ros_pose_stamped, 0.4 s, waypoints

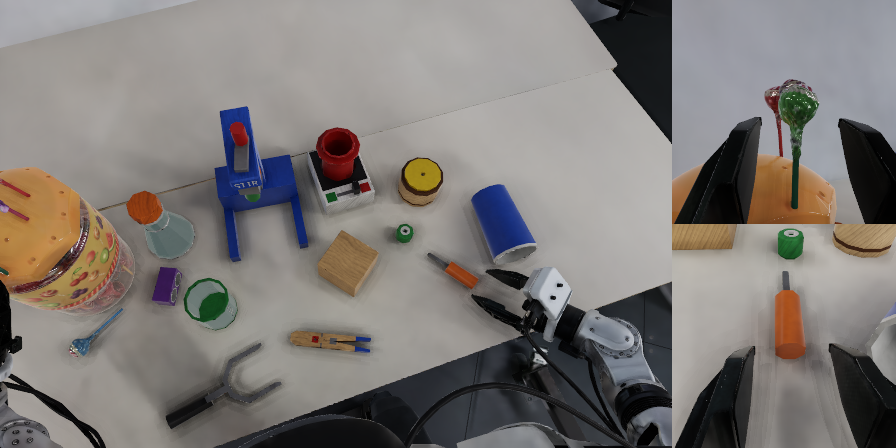R 183 -293 23, 77 52 -37, 56 -83 0, 40. L 334 275 249, 65 -43 63, -55 -83 0, 42. Camera 90 -20 680, 37 -14 -92, -35 -94 0
right_pose: {position: {x: 0.1833, y: -0.2933, z: 0.0234}, orientation: {x: -0.793, y: -0.239, z: -0.536, w: 0.165}}
right_gripper: {position: 0.0404}
left_pose: {position: {x: 0.3340, y: 0.2754, z: 0.2494}, orientation: {x: 0.414, y: -0.125, z: 0.863, w: 0.261}}
left_gripper: {position: 0.0416}

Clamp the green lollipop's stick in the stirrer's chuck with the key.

right_pose: {position: {x: 0.2094, y: -0.2725, z: 0.0072}, orientation: {x: -0.794, y: -0.243, z: -0.532, w: 0.165}}
right_gripper: {position: 0.0406}
left_pose: {position: {x: 0.3500, y: 0.2647, z: 0.2618}, orientation: {x: 0.418, y: -0.125, z: 0.862, w: 0.258}}
left_gripper: {position: 0.0420}
